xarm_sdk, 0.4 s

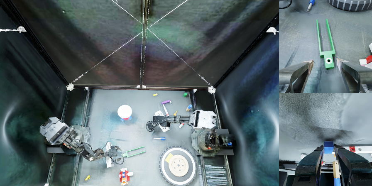R 144 -204 21, 18 -47 -87, 94 35 0, 18. L -94 130 47, 13 -79 -60, -99 -16 0, 45. Camera -213 27 1238, 44 -1 -90, 1 -100 2
right.set_servo_cartesian([143.7, -204.3, 20.6, 179.8, 29.9, 110.5])
right.set_gripper_position(233)
left.set_servo_cartesian([-94.2, 130.4, 46.6, 179.7, -52.8, -80.5])
left.set_gripper_position(592)

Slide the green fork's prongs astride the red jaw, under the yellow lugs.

right.set_gripper_position(0)
left.set_servo_cartesian([-97.4, 129.6, 46.2, 180.1, -53.1, -81.1])
left.set_gripper_position(607)
